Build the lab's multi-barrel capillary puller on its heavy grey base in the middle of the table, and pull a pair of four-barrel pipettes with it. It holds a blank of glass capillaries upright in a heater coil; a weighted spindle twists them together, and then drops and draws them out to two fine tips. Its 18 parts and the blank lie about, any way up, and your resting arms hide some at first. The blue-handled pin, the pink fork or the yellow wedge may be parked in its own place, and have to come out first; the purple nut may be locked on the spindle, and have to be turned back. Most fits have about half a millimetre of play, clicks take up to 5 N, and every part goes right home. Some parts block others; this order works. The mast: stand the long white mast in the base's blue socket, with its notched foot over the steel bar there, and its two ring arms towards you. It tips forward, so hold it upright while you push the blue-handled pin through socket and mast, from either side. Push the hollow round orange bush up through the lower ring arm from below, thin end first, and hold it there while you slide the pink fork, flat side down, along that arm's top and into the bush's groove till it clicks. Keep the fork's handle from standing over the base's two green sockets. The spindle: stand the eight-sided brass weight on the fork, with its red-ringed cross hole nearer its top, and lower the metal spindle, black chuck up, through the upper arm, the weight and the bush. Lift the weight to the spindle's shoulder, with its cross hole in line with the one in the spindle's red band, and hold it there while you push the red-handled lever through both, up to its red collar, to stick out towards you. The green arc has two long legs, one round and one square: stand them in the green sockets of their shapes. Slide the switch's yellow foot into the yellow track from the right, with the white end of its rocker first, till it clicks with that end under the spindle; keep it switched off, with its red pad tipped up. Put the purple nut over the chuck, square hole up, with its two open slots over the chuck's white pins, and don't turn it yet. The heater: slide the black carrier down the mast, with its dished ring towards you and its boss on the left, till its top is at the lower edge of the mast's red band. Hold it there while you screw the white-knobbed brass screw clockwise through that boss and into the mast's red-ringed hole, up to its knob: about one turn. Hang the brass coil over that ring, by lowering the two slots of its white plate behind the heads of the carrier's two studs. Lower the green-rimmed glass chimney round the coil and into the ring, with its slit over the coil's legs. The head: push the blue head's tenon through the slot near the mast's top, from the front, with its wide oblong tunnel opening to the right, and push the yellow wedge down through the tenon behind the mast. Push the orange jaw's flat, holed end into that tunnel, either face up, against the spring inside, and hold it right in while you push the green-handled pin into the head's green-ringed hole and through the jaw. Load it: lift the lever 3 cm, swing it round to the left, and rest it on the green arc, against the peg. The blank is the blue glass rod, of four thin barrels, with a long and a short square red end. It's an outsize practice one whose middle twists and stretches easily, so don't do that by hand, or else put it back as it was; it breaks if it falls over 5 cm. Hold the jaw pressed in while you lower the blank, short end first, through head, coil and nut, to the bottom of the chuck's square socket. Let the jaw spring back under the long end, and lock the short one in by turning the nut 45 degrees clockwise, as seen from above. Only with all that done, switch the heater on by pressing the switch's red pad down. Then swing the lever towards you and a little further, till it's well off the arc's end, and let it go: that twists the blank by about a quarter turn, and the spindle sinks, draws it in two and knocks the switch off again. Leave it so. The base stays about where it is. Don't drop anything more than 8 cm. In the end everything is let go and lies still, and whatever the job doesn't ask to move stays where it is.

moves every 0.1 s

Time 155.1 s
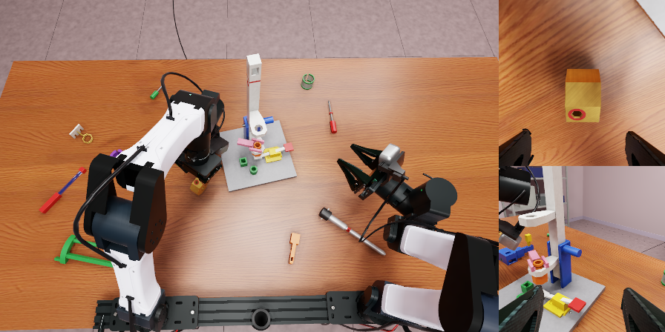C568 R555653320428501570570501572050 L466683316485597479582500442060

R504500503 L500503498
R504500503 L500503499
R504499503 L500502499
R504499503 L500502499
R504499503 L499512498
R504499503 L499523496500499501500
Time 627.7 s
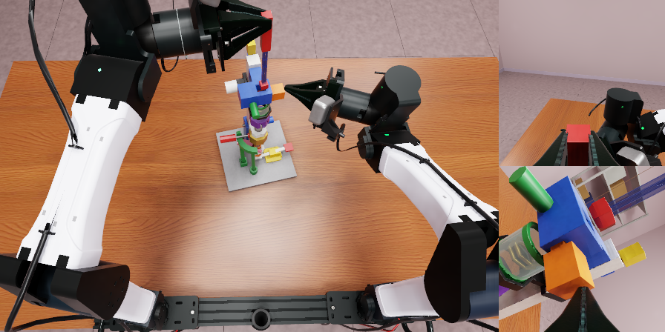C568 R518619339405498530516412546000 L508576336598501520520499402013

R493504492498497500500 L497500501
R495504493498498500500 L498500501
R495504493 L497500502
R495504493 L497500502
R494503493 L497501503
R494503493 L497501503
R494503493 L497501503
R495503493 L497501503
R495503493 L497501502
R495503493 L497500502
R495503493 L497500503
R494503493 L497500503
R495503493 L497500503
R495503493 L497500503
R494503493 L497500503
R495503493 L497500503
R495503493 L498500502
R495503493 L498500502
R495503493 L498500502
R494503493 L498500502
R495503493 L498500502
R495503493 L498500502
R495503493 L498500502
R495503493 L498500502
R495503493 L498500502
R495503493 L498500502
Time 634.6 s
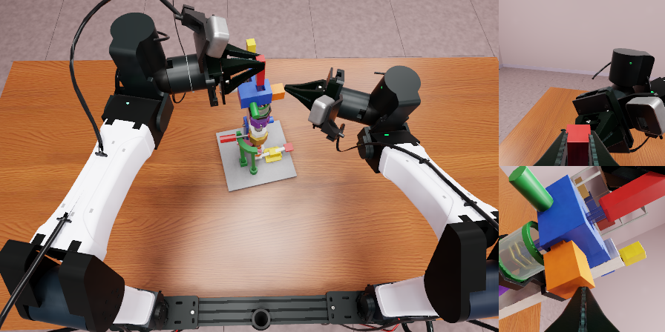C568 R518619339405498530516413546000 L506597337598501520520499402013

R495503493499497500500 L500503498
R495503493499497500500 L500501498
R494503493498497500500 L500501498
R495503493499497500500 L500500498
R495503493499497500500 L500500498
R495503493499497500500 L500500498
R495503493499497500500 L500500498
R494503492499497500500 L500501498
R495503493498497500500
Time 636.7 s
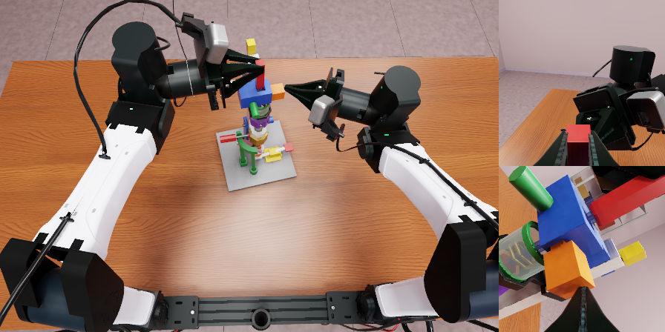C568 R518619339405498530516413546000 L506599336598499521521501402013

R495503493498497500500 L503501499
R495503493499497500500 L503501499
R495503493499497500500 L504501499
R495503493499497500500 L504501499
R494503493499497500500 L504502499
R495503493499497500500 L504502499
R495503493499497500500 L504501499
R494503493499497500500 L504501499
R495503493498497500500 L504502499
R495503493499497500500 L504501499
R495503493499497500500 L503501499
R494503493499497500500 L503502499
R495504493498497500500 L504501499
R495503493499497500500 L504501499
R494503493499497500500 L504501499
R494503493499497500500 L504501499
R495503493499497500500 L504501499
R495503493499497500500 L503501499
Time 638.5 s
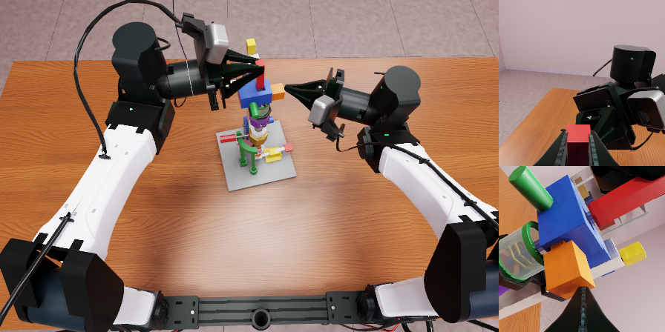C568 R518619339405498530516413546000 L506599336598500521521500402013

R495503493499497500500 L503500499
R495503493498497500500 L503500499
R494503493499497500500 L503500499
R494503493499497500500 L503500499
R495503493498497500500 L503500499
R495503493499497500500 L502500499
R494503493499497500500
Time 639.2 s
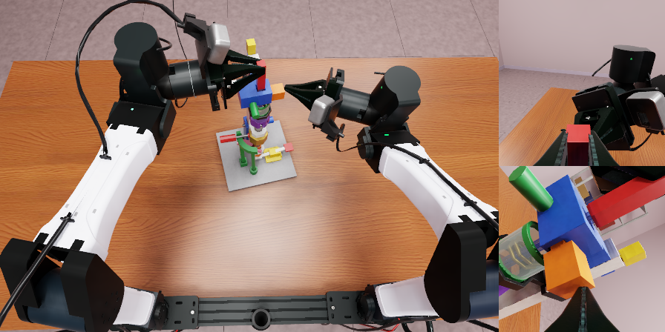C568 R518619339405498530516413546000 L507600336598500521521499402013

R495503493499497500500
R495503493499497500500
R495503493498497500500 L501501500501500500490
R495503493499497500500 L501502501
R495503493499497500500 L501505501
R494503492499497500500 L500508501
R495503493499497500500 L500509501
R495503493499497500500 L500510502499500500490
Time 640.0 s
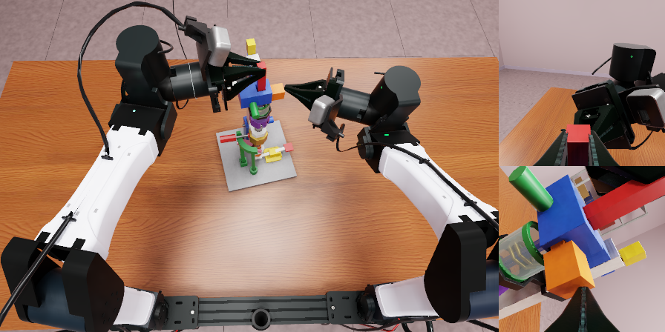C568 R518619339405498530516413546000 L507601336598500521521500402013

R495503493499497500500 L500511502
R495503492499497500500 L501512502498501501490
R495503492499497500500 L501515503
R494503492499497500500 L501517503497501501490
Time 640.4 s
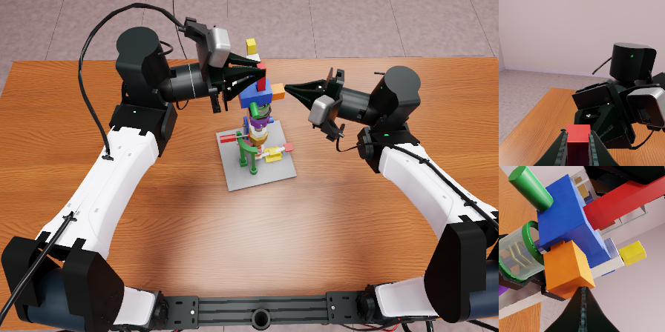C568 R518619339405498530516413546000 L507601336598499521521500402013

R494503492498497500500 L501518503497501501490
R495503492499497500500 L501521504496501501490
R494503492499497500500 L501524504496501501490
R494503492499497500500 L501524504495501501490
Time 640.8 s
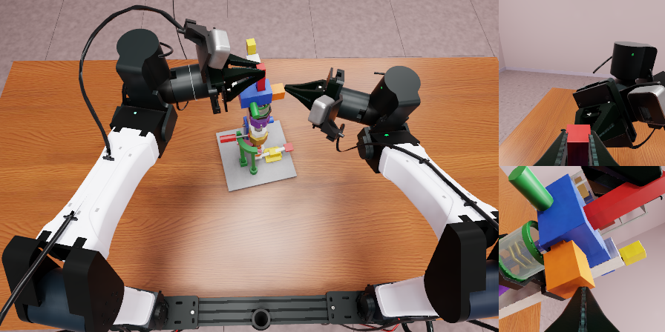C568 R518619339405498531516413546000 L507601336598499521521501402013

R495503492499497500500 L501525504495501501490
R495503492499497500500 L502528504494501502490
R494503492499497500500 L502530505493501502490
R495503492499497500500 L502531505493501502490
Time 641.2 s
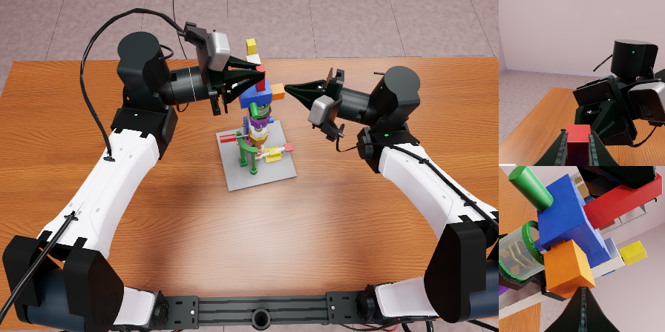C568 R518619339405498531516413546000 L507602336598499522522501402013

R495503492499497500500 L502532505492501502490
R495503492499497500500 L502532505492501502490
R495503492499497500500 L502531505492501502490
R495503493499497500500 L502528505493501501490
R495503492499497500500 L502525504494501501490
R495503492499497500500 L502523504495501501490
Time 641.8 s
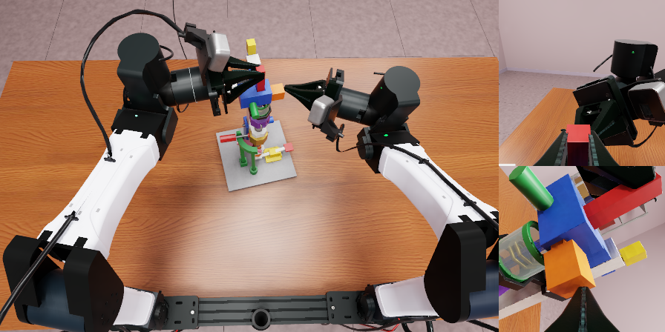C568 R518619339405498531516413546000 L507603336598499522522501402013

R495503492499497500500 L502520504495501501490
R495503492499497500500 L502517503496501501490
R495503492498497500500 L501514503497501501490
R495503492499497500500 L501511502498501501490
R495503492499497500500 L501508502499501501490
R495503492499497500500 L501508502
R495503493499497500500 L501508502
R495503492498497500500 L501508502
R495503492498497500500 L501508502
R495503492499497500500 L501508502
R495503492499497500500 L501508502
R495503492499497500500 L501508502
R495503492499497500500 L501507502
R495503492499497500500 L501506502
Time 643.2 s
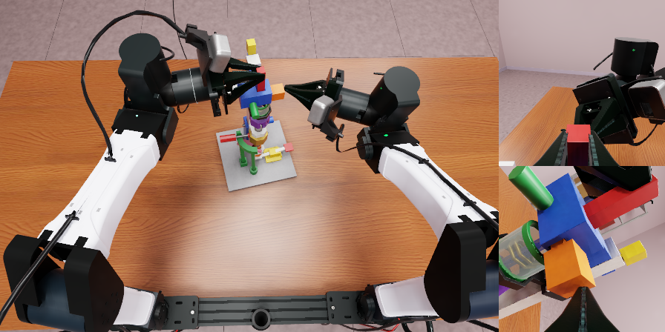C568 R518619339405498531516413546000 L507603336598500522522501402013

R495503492499497500500 L500505501
R495502492499497500500 L501505501
R495503492499497500500 L501505501
R495502492499497500500 L501505501
R495502492499497500500 L500505501
R495502492499497500500 L500505501
R495503492499497500500 L500505501
R495502492499497500500 L500504501
R495502492499497500500 L500504501
R495502492499497500500 L500504501
R495502492499497500500 L500503501
R495502492499497500500 L500503501
R495502492499497500500 L500503501
R495502492499497500500 L500503501
R495502492499497500500 L500503501
R495502492499497500500 L500503501
R495502492499497500500 L500506502
R495502492499496500500 L499508502498500500490
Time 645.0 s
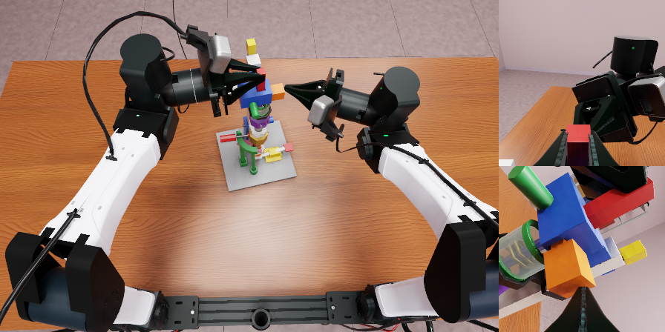C568 R518619340405498531516413546000 L507604336598500521521501402013

R495502492499496500500 L498510503497500500490
R495502492499496500500 L498509504497499500490
R495502492499496500500 L498512505496499501490
R495502492499496500500 L498515505495499501490
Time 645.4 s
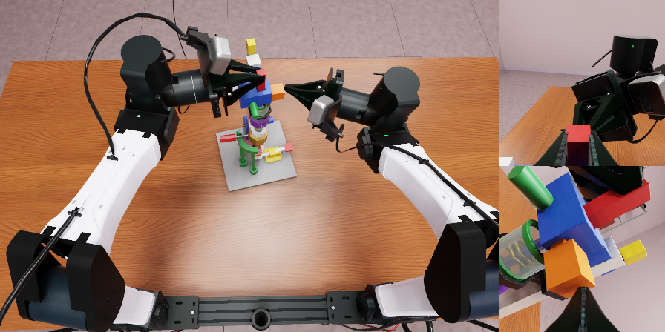C568 R518619340405498531516413546000 L507605336598500520520501402013

R495502492499496500500 L498517506494499501490
R495502492499496500500 L498519506493499501490
R495502492499496500500 L499522506492499501490
R495502492499496500500 L499525507491499502490
R495502492499496500500 L498526507491499502490
R495502492499496500500 L499526507491499502490
R495502492499496500500 L500527507491499502490
R495502492499496500500 L500527507491499502490
R495502492499496500500 L500527507491499502490
R495502492499496500500 L499524507492499501490
R495502492499496500500 L499521506493499501490
R495502492499496500500 L499519506493499501490
R495502492499496500500 L499516505494499501490
R495502492499496500500 L499514505495499501490
R495502492499496500500 L499511504496499501490
R495502492499496500500 L498508504497499501490
R495502492499496500500 L498505503
R495502492499496500500 L498502503499499500490
R495502492499496500500 L498498502
R495502492499496500500 L498497502500499500490
R495502492499496500500 L498497502
R495502492499496500500 L498497502
R495502492499496500500 L498497502
R495502492499496500500 L498497502
R495502492499496500500 L499497501
R495502492499496500500 L499497501
R495502492499496500500 L499497501
R495502492499496500500 L499497501
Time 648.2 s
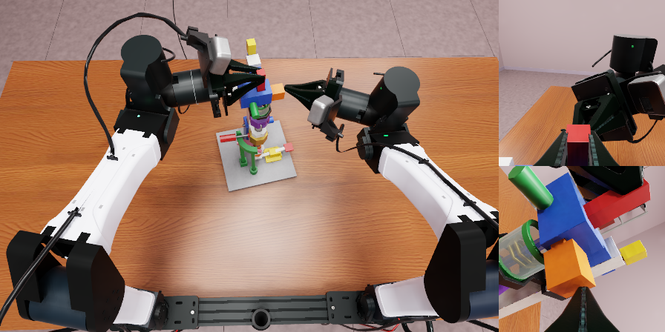C568 R518619340405498531516413546000 L507605336598500520520501402013

R495502492499496500500 L500497501
R495502492499496500500 L500497501
R495502492499496500500 L500497501
R495502492499496500500 L500497501
R495502492499496500500 L500497501
R495502492499496500500 L500497500
R495502492499496500500 L499497500
R495502492499496500500 L500497500
R495502492499496500500 L500497500
R495502492499496500500 L500497500
R495502492499496500500 L499498500
R495502492499496500500 L499497500
R495502492499496500500 L500497500
R495502492499496500500 L500497500
R495502492499496500500 L500497500
R495502492499496500500 L500497500
R495502492499496500500 L500498500
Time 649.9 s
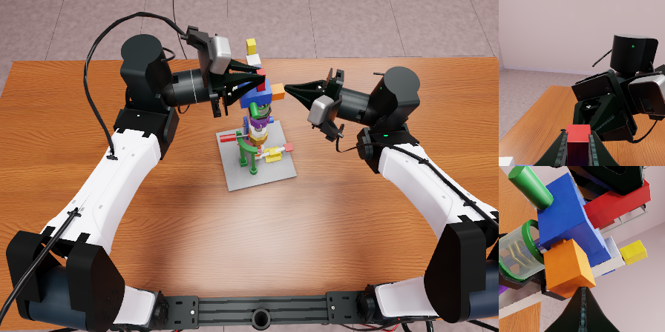C568 R518619340405498531516413546000 L507605336598500520520500402013

R495502492499496500500 L500495499502500500490
R495502492499496500500 L500492499504500500490
R495502492499496500500 L500492499504500499532
R495502492499496500500 L500492499504500499532
R495502492499496500500 L500493499503500499522
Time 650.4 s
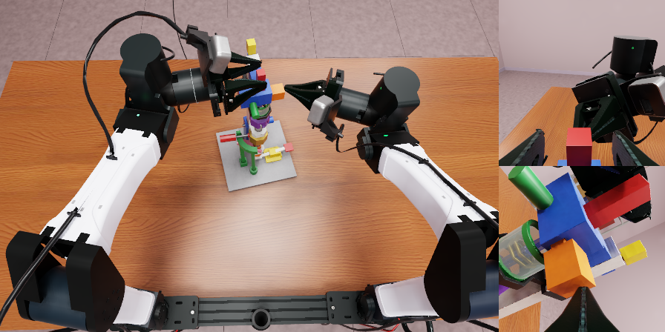C568 R518619340405498531516413546000 L507604336598499520520502402044

R495502492499496500500 L500495499
R495502492499496500500 L499495499
R495502492499496500500 L499495499
R501500497499499500500 L488496495
R506498501500502500500 L476498491501500500500
R516499501 L464500489499499501500
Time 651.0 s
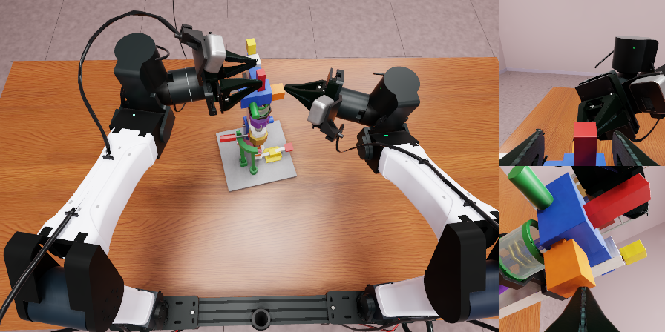C568 R518619340405498531516413546000 L503604337598500522522501402044

R526500501499502500500 L460502486
R529502497495502501500 L469501485497500501500
R527503492492501503500 L478504486494500502500
R519503491488502505540 L485506489493500502500
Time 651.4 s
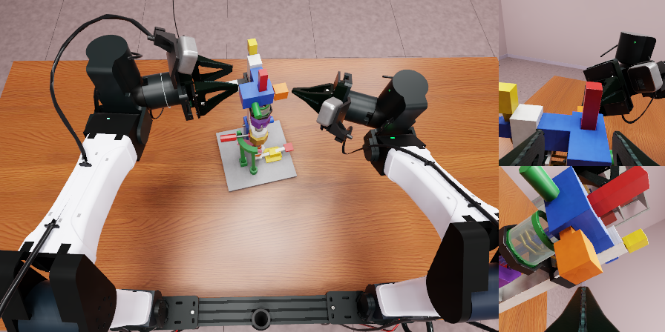C568 R522621339405499531517415550009 L494607336597504524524490403044

R513502493484503507540 L486504491495498503500
R509503495481505508540 L486501492498497503500
R508505497480506508533 L485497492501497504500
R508505498479507509523 L484497494503496506500
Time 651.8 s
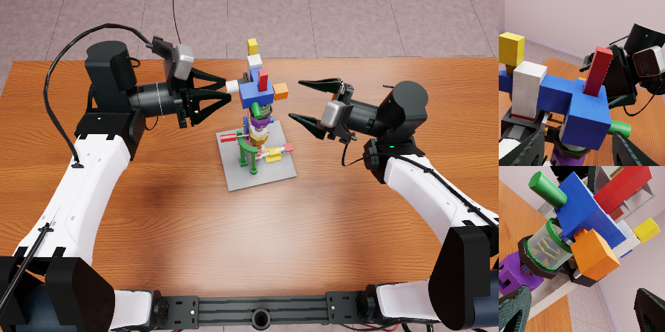C568 R522624336405499532523427564069 L490614334596511525527475407044

R508505499480508509507 L483501495504496507500
R507506499479509510500 L483508497507496510500
R507506499479510511500 L482516499508497512500
R506507499479510511500 L482525501511499514500
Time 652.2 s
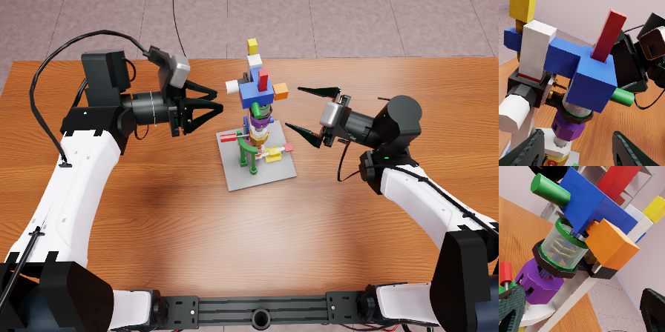C568 R522628333407498537531444577072 L486620332594522527532470410044

R506509500479510512500 L482534504512501515500
R505511499478511513500 L484545506513504517500
R504514499476511514500 L485548506514506518500
R503517497475512516500 L486550505517510518500
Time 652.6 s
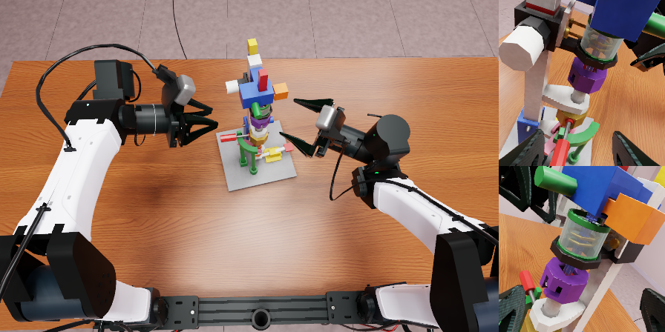C568 R519633330409496542541465584072 L482635331590536523533476408044

R503518496475513517500 L486552503518513518500
R501520497475513518500 L489548502519515516500
R500519499477513518500 L492543502518515514500
R497514508482511514500 L500530503516512509500
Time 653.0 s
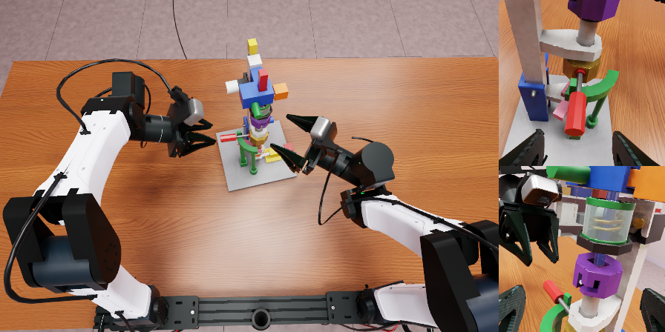C568 R515638325413492548549490586072 L480652331586548515522490403044

R495512516486510509500 L508520504512508505500
R501505517492509505500 L509509502508505502500
R506499515497508503500 L508507497503503500500
R510495513500507503500 L505507495
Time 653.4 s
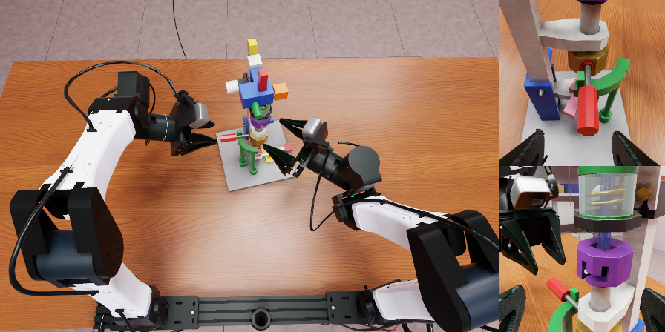C568 R512642326415493553553501585072 L481654334585550516519500402044

R509495512500506502500 L504506495
R508495510501505502500 L504506494
R508494510501505501500 L504506494
R508495509501505501500 L504505494
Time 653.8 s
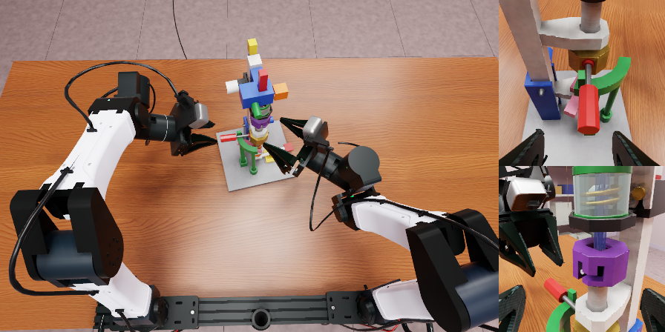C568 R512642327416493554554501584072 L481654334585550516519500402044

R508495509501504501500 L504505494
R508495509501504501500 L504505494
R507495509501504501500 L504505494
R507495509501504501500 L504505494
R507495509501504501500 L504505494
R508495509501504501500 L504503496
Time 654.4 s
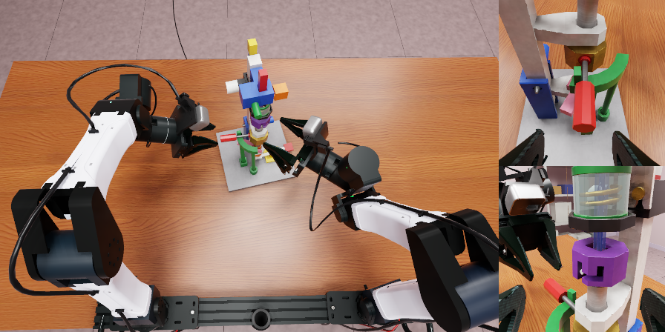C568 R512642327416493554554501584072 L481656333585551515518499402044

R508495509501504501500 L503500498
R507495508501504501500 L502498499
R507495508501504501500 L501498499
R507495508501504501500 L501498499
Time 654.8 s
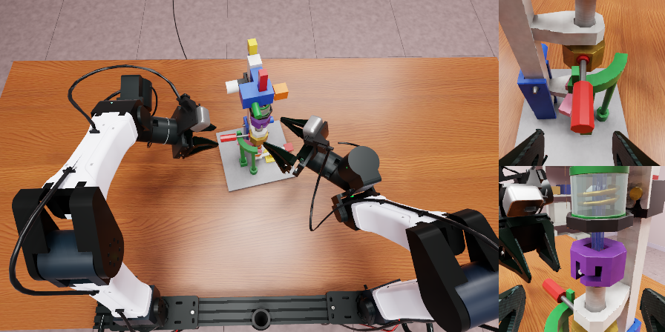C568 R513642327416493554554501584072 L481656332585551515518499402044

R507495508501503501500 L501498499
R507495508501503501500 L501498499
R506495507501503501500 L501498499
R506495507501503501500 L501499499
R506495507501503501500
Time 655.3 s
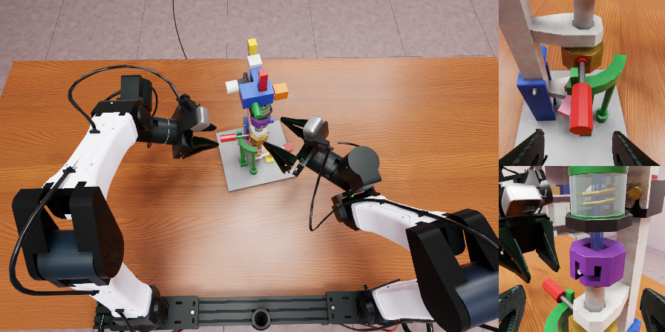C568 R513642327416493554554502584072 L482656332585550515518499402044

R506495507501503501500
R507495507501503501500
R506495507502503501500
R504495506
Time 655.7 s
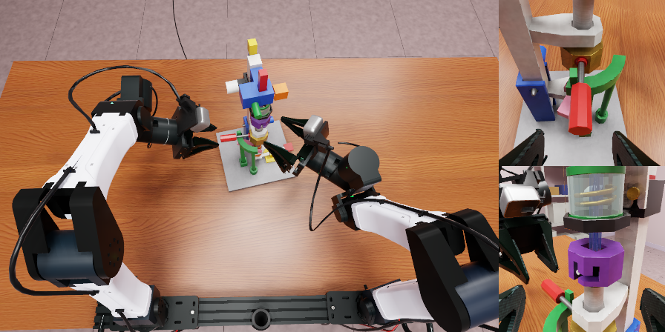C568 R513642328417493555555502584072 L482656332586550515518499402044

R504495505
R504495505
R504495505
R499495508501502500494
R494494512501502500494
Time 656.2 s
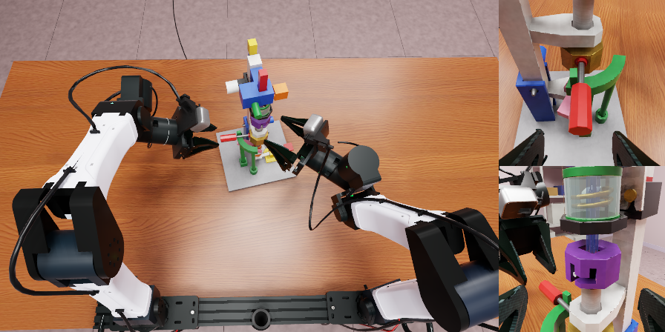C568 R513641329417492556556502583068 L482656332586550515517499402044

R489494516
R484496516
R484497515
R485497515
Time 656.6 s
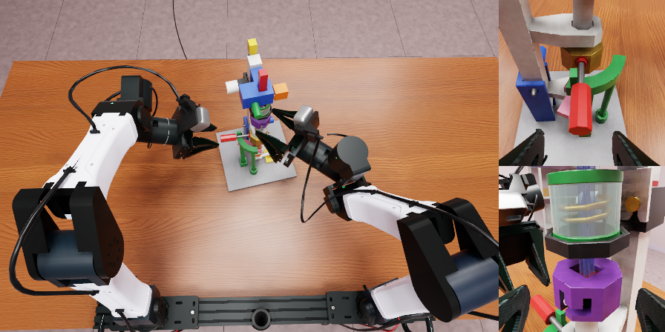C568 R508640333417492556556502583067 L482656332586550515517499402044

R491498511
R496498507
R500499504
R500499503
